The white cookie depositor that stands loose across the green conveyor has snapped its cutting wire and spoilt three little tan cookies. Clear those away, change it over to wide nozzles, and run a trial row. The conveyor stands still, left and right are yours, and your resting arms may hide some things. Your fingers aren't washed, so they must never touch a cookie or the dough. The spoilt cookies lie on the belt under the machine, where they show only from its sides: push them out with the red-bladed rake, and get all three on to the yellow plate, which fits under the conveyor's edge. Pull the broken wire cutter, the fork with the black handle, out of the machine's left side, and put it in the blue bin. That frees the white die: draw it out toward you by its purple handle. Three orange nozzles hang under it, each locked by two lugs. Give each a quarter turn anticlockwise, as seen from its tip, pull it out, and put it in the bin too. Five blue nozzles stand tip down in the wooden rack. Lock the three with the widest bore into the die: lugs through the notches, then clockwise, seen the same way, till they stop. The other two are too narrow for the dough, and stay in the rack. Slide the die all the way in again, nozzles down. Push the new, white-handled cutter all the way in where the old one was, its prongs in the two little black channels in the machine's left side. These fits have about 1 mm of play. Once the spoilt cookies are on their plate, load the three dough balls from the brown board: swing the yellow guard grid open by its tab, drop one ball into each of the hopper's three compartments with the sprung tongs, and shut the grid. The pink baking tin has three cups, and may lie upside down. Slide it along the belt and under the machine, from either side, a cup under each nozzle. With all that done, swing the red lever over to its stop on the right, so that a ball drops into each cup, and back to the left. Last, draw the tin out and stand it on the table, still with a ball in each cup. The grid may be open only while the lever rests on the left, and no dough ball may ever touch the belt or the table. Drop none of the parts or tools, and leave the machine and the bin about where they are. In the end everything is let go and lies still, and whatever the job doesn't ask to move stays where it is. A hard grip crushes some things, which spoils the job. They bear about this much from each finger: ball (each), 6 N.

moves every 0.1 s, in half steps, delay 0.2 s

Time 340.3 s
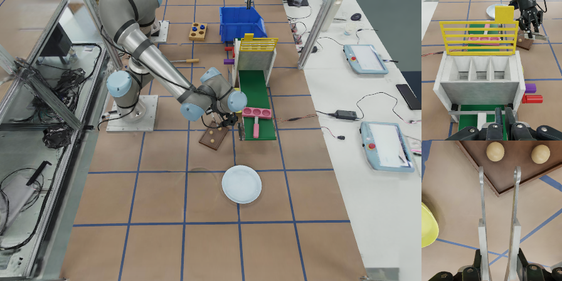C560 R502722426470580552413500450038 L550659537498571430400500502007

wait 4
R500522498
R500560496500498498500
R498580496
R498572496
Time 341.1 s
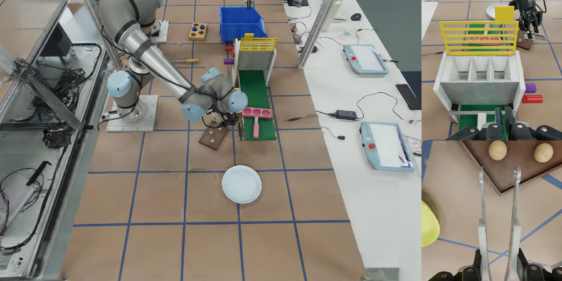C560 R502723426469579553413500450038 L550659537498571430400500502007

R496552498
R496530498
R498516498
R498508498
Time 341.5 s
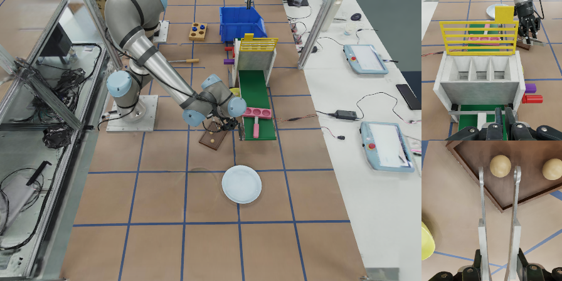C560 R502730426470579553414500450038 L550659537498571430400500502007

R498504498
hold
hold
hold
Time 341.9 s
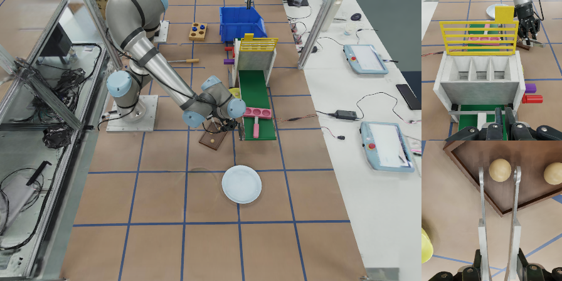C560 R502732426470579553414500450038 L550659537498571430400500502007

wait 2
R502500500
R502502500
R502504500
R502506500
R502508498
R502508498
R500508500
R500506500
hold
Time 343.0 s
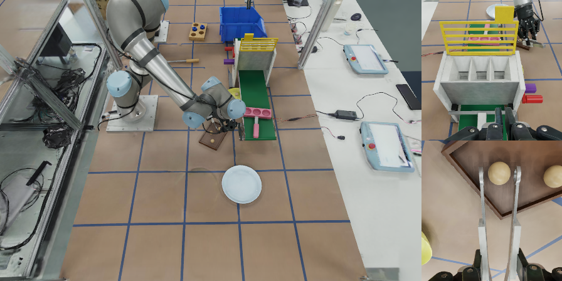C560 R502733426470579553414500450038 L550659537498571430400500502007

hold
hold
R500500500500500500494
R500500500500500500494
R500500500500500500494
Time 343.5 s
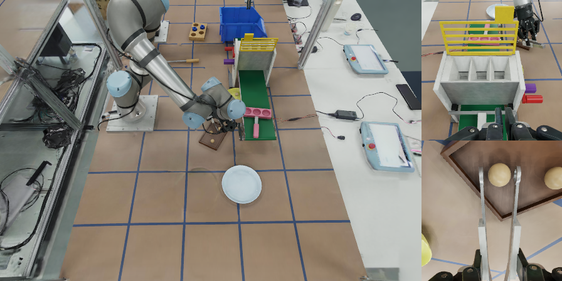C560 R502734426470579553414500450038 L550659537498571430400500502007

hold
R500496500
R500494500
R500484500
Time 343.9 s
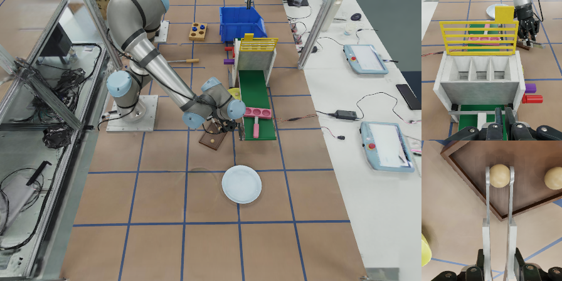C560 R502734426470579553414500450033 L550659537498571430400500502007

R500476500
R502464498
R502458498
R502464498
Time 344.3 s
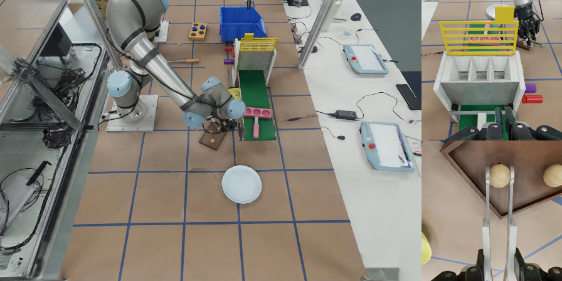C560 R502733426469579553414500450033 L550659537498571430400500502007

R502474498
R502482500
R502490500
R502494500
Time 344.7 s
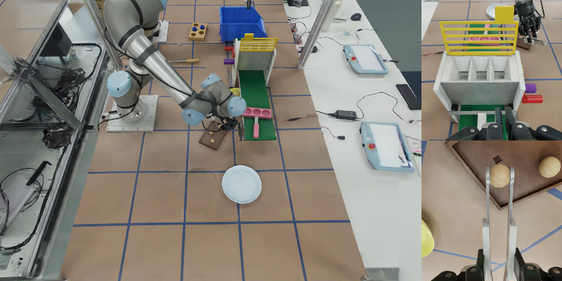C560 R502729426469579553414500450033 L550659537498571430400500502007

R502496500
hold
hold
hold
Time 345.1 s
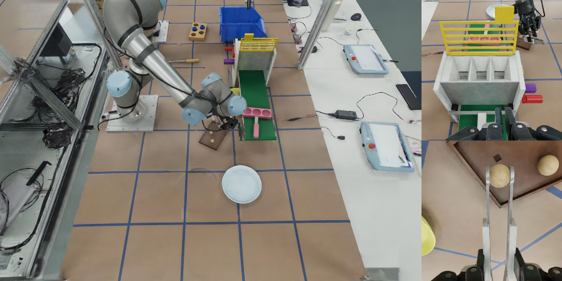C560 R502728426470579553414500450033 L550659537498571430400500502007

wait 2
R508492502
R532470505498496496500
R568432517496490494500
R607388534492484488500
R641340558490478484500
R660294587488474480500
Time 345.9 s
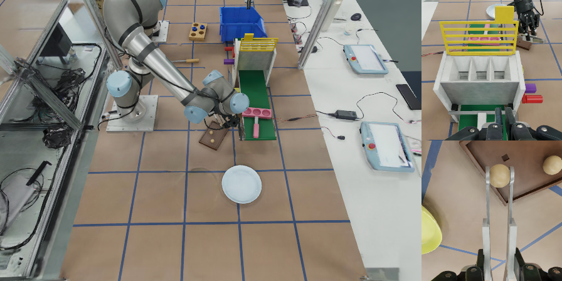C560 R506724426470580551414501448033 L550659537498571430400500502007

R627330578492478484500
R622304604492476482500
R610284628492476480500
R582324609494480484500
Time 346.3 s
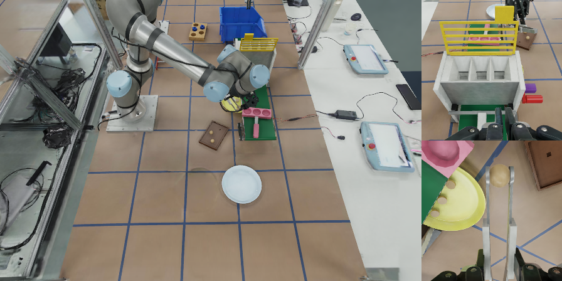C560 R523703434471585545420504440033 L550659537498571430400500502007

R572304629494478482500
R554296641496478482500
R538340615496484486500
R526338620498484486500
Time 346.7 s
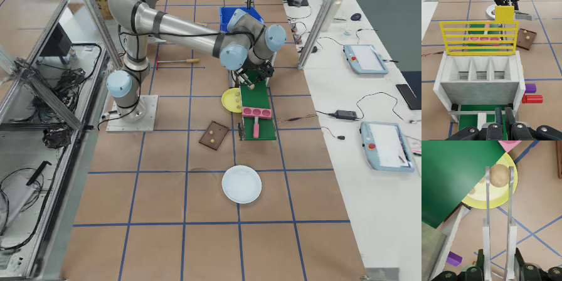C560 R535680448474588539426508433033 L550659537498571430400500502007

R512356610498486488500
R506382590498488490500
R501418564500490492500
R499450540500494496500
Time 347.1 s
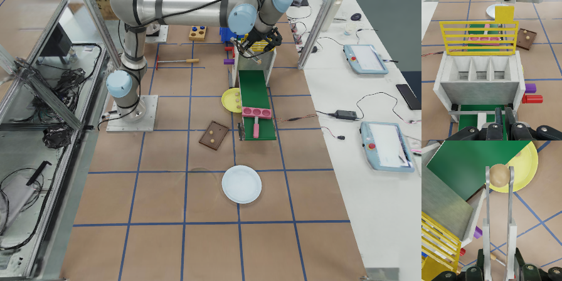C560 R538660462477590536432511428033 L550659537498571430400500502007

R500476520
R500490510
R500496504
hold
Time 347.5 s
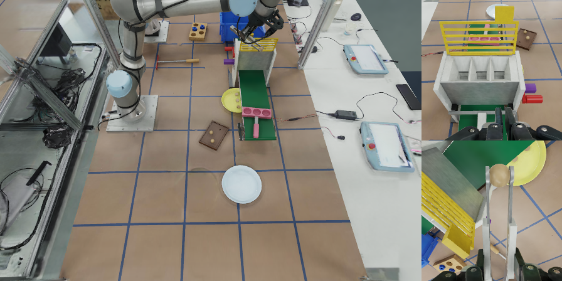C560 R538652468478591535435513425033 L550659537498571430400500502007

hold
R509498532494486496500
R526490608480454486500
R535480683466424475500
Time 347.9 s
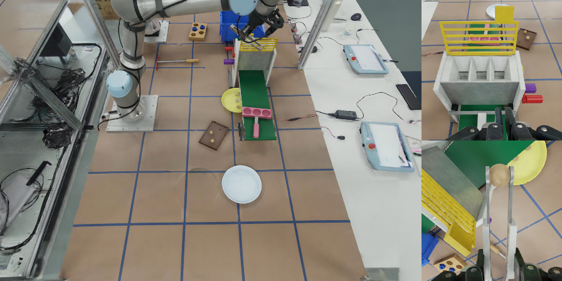C560 R538651469478591535435513425033 L550659537498571430400500502007

R536478707464416473500
R527480670470434477500
R516486616480456484500
R507492564490476490500
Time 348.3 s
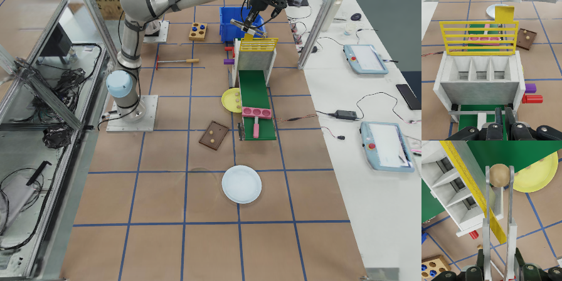C560 R542650486478596520456508411033 L550659537498571430400500502007

R503496530496488494500
R502500512498494498500
R502500504
hold
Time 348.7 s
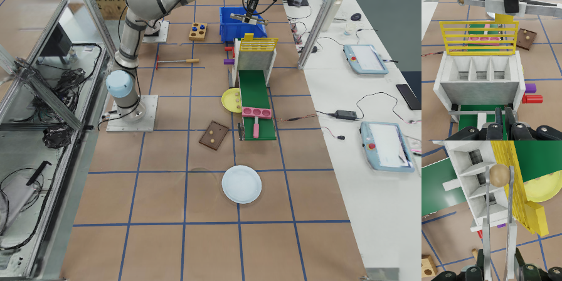C560 R543648497481598511469505405033 L550659537498571430400500502007

hold
hold
R516562514500496508500
R539678543498486522500
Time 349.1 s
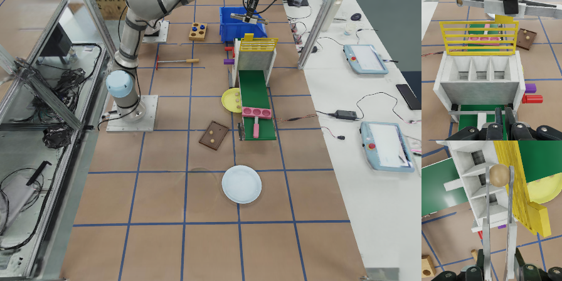C560 R544648497481598510471504405033 L550659537498571430400500502007

R545738557498482528500
R537712551498484526500
R523654538498490518500
R510590522500494510500
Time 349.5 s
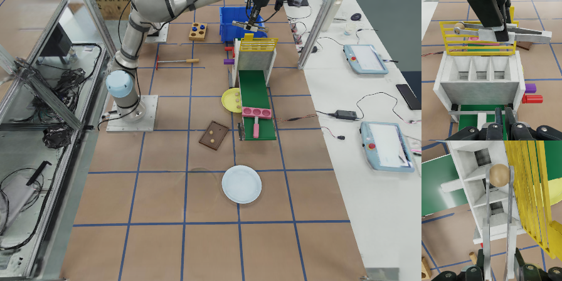C560 R547663501474596509474502403033 L550659537498571430400500502007

R504546510
R502522504
R500510502
R500504502
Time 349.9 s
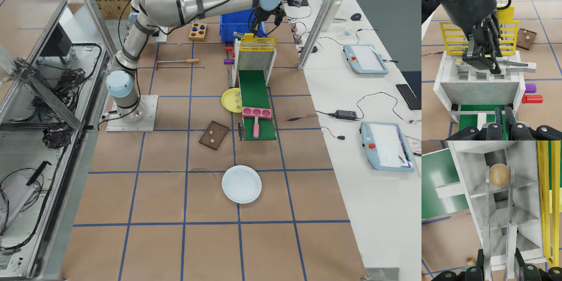C560 R549678504469595507478500402033 L550659537498571430400500502007

hold
hold
hold
hold
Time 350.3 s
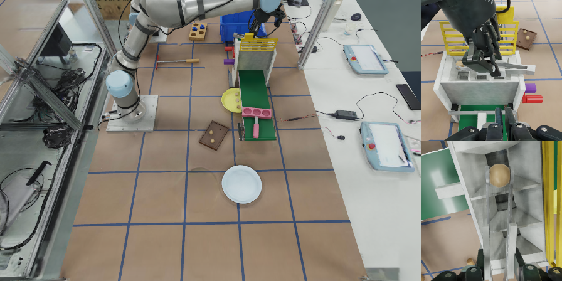C560 R549679505468595508478500402033 L550659537498571430400500502007

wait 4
R500498500500500500506
R500498500500500500506
R500498500500500500506
R500498500500500500506
hold
hold
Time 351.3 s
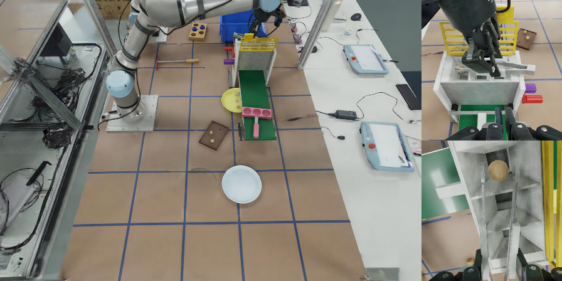C560 R549679505468595508478501402038 L550659537498571430400500502007

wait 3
R510478494506504498500
R532416481524512490500
R557332461546522479500
R575254439563530467500
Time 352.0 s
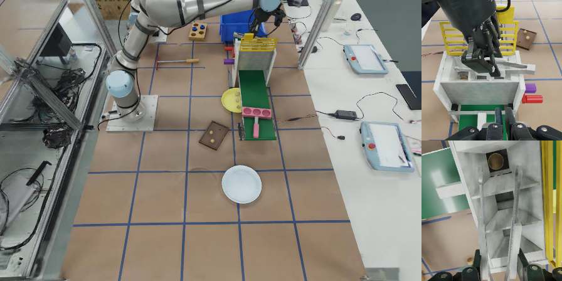C560 R550678505469595509478501403039 L550659537498571430400500502007

R563286447554526471500
R557270439553526467500
R541306447544520471500
R527356460532514479500
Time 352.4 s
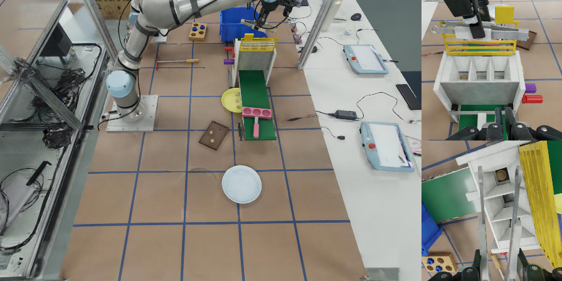C560 R557655499480593531469524408039 L550659537498571430400500502007

R518406474520510486500
R510448486512504492500
R504474492506502496500
R502488496
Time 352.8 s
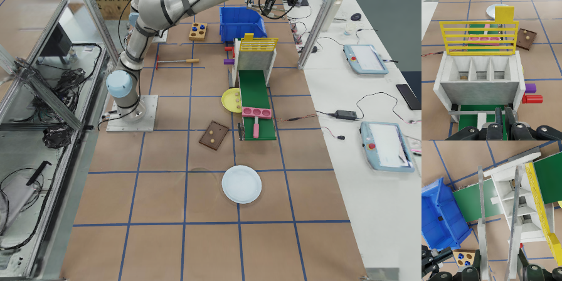C560 R561636494491589545466540415039 L550659537498571430400500502007

R500494498
hold
hold
hold
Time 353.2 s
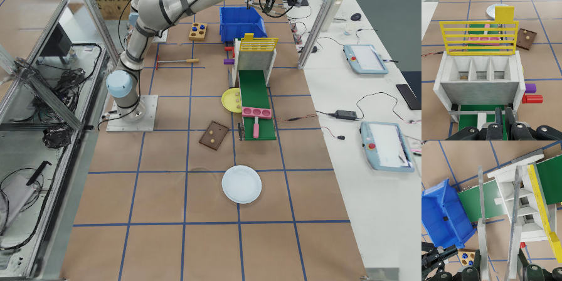C560 R561634494493588547466542416039 L550659537498571430400500502007

R502508494500502502500
R504522474498506504500
R505544446498510510500
R504570412498518514500
R500600374498524520500
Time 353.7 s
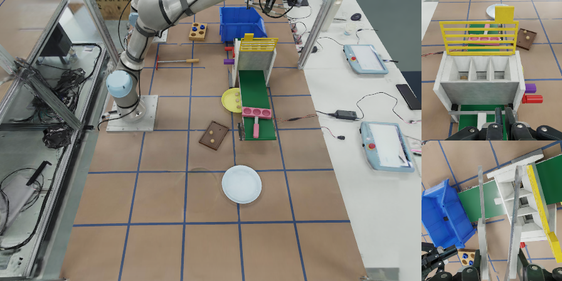C560 R561634492493588547465542416039 L550659537498571430400500502007

R491626342498532526500
R475652314499536532500
R452674295499542536500
R455640339500534528500
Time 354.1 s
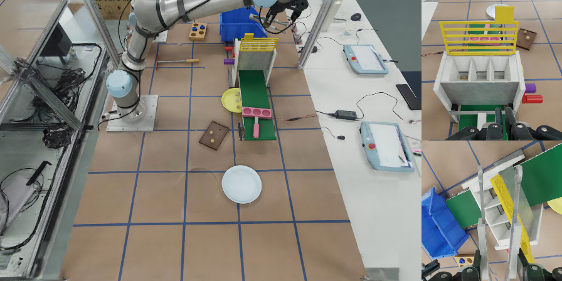C560 R562643482491588547457539419039 L550659537498571430400500502007

R435650333501536530500
R411662331503538534500
R424630367502532528500
R398646360505536532500
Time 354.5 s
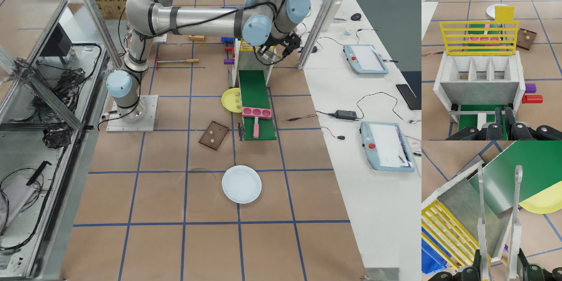C560 R556663457487586549438531428039 L550659537498571430400500502007

R372658360507538534500
R390626390504532526500
R366640392507534530500
R346644403509538532500
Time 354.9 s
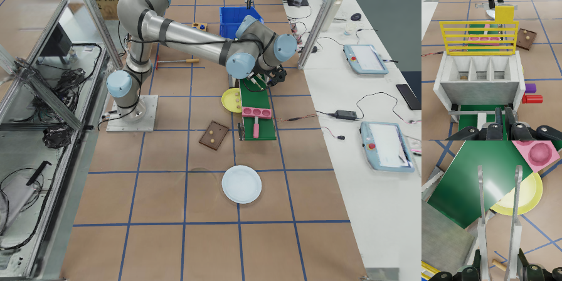C560 R545681439483583553424524439039 L550659537498571430400500502007

R322652411511540534500
R355620434508532528500
R347616449508532528500
R349608465508530526500
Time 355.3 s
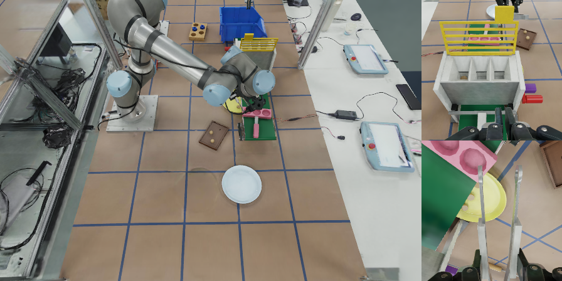C560 R528698427481579559413515452039 L550659537498571430400500502007

R348604477510530526500
R354596488510528524500
R374578496508524520500
R406558502506518514500
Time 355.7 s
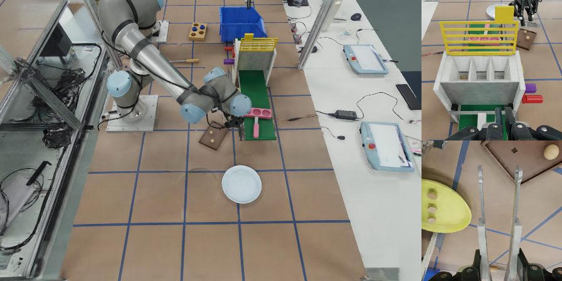C560 R512709422481575563407508463039 L550659537498571430400500502007

R438538503504512510500
R464522503502506506500
R480512502
R490506502
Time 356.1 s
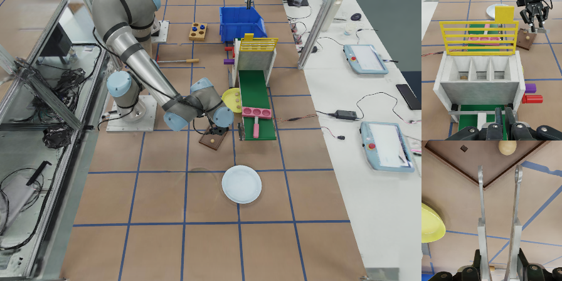C560 R497718421482571568404501473039 L550659537498571430400500502007

R494504502
R498504500
R498502500
hold
